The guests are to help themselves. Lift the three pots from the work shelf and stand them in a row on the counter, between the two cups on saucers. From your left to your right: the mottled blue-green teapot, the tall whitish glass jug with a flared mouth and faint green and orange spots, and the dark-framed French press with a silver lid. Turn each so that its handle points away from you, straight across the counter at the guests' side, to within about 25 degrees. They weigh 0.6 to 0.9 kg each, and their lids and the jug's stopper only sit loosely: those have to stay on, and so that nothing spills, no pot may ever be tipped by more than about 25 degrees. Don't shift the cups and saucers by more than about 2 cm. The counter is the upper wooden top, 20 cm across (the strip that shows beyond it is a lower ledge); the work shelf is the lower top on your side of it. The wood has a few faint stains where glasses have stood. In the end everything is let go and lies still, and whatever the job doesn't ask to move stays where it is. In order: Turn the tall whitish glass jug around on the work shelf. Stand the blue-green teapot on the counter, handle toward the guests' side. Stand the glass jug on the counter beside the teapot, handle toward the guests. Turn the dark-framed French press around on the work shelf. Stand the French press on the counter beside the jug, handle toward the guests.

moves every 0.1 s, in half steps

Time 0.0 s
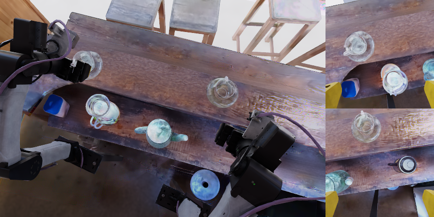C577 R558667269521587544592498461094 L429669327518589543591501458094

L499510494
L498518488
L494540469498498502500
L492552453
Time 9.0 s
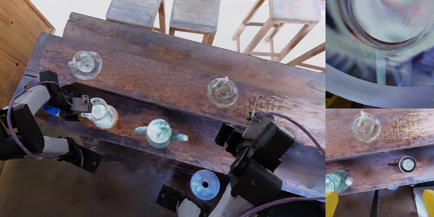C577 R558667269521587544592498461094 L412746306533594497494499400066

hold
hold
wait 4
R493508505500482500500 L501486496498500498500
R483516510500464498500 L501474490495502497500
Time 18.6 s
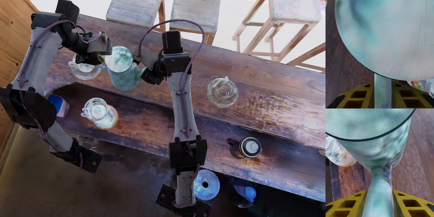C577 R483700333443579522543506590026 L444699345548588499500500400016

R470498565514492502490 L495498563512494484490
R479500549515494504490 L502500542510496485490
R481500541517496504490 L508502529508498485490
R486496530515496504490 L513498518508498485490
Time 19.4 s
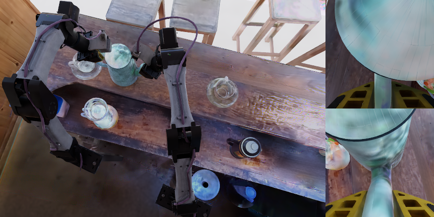C577 R481710340442579521540505591026 L441709352547588501502500400016

R494502501506500499490 L512502498503500490490
R500504498503500495490 L510502497499500490490
R502512498499500494490 L507510495497500494490
R504512499499500494490 L507508495495498495490
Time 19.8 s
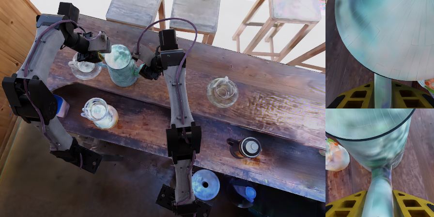C577 R480710340441578522541505591026 L441710351547588501502501400016

R504512499499500494490 L507508495495498495490
R502510502499500494490 L507508495495498495537
R502510502499500494490 L507508495495498495537
R504510501499500494490 L507506495495498495528
R502510502499500494490 L505502493495500495500
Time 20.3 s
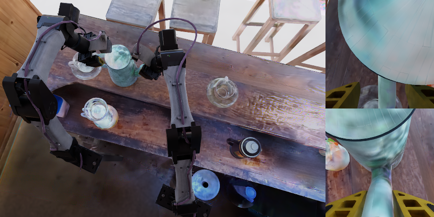C577 R480710340441578521540505592026 L441711352548588502503501400051

R502510502499502494490 L505500493495500495500
R504510501 L503500494
R504510501 L501500492
R504510501 L492490487494502501500
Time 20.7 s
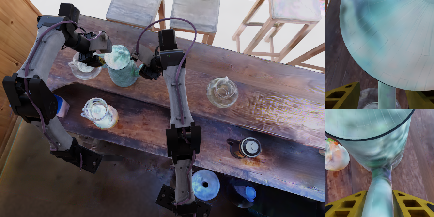C577 R480710340442578522540505592026 L442711352550587502503500400051

R504510501 L485478480492502501500
R491482509509498505490 L478466485494502501500
R478454517516494516490 L473452494
R479438527523498517490 L465444497500500502500
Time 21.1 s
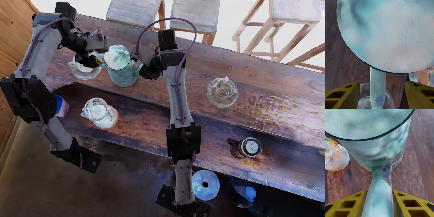C577 R480710340442578522540505592026 L439707350550587498504496400051

R479422537529502518490 L458440492498496502500
R477416539531512518490 L432434493499482504500
R478412543535522517490 L407430499499466508500
R478410533535536517490 L375434499500446512500
